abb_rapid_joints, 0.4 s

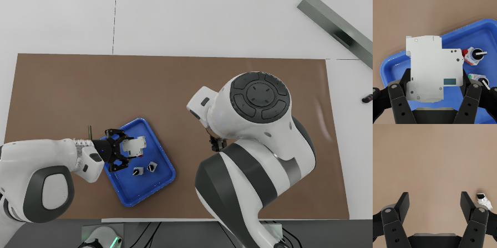R joints 22 10 10 -95 -2 104 -63, 522 -85 233, 0 0 -100, 99 11 0, 71. L joints -26 -15 7 -141 -37 135 90, 462 202 140, 9 -50 -86, -99 -16 -1, 69. Camera 461 9 751, 15 -2 -99, 0 -100 2
T_ROB_R: MoveAbsJ [22.0,9.6,9.6,-94.8,-2.0,104.0,-63.3], vmax, fine, tool0;
T_ROB_R: g_MoveTo 71.1;
T_ROB_L: MoveAbsJ [-25.5,-14.9,6.8,-141.0,-36.9,134.6,90.3], vmax, fine, tool0;
T_ROB_L: g_MoveTo 68.8;

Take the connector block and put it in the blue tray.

T_ROB_R: MoveAbsJ [20.5,5.4,8.8,-97.8,-1.4,102.9,-67.4], vmax, fine, tool0;
T_ROB_R: g_MoveTo 70.5;
T_ROB_L: MoveAbsJ [-25.1,-10.4,11.8,-148.1,-46.3,140.1,106.9], vmax, fine, tool0;
T_ROB_L: g_MoveTo 29.1;
